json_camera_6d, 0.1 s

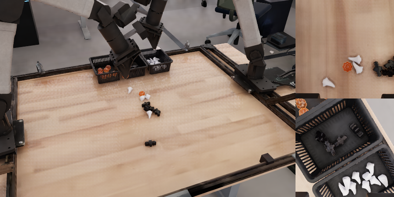R 32 -221 1142, -30 75 60, 20 -56 80, 15. L -86 -88 975, 44 64 63, 30 55 -78, 19. Camera 595, 0 -82 -57
{"right": {"position": [0.032, -0.221, 1.142], "rotation": [-0.934, -0.356, -0.018, 0.200, -0.563, 0.802], "gripper": 0.015}, "left": {"position": [-0.086, -0.088, 0.975], "rotation": [0.844, -0.535, -0.048, 0.305, 0.551, -0.777], "gripper": 0.019}}

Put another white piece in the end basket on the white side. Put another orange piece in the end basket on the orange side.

{"right": {"position": [0.039, -0.206, 1.203], "rotation": [-0.952, -0.151, -0.266, -0.136, -0.571, 0.810], "gripper": 0.000}, "left": {"position": [-0.120, -0.133, 1.022], "rotation": [0.834, -0.533, -0.142, 0.220, 0.556, -0.801], "gripper": 0.000}}
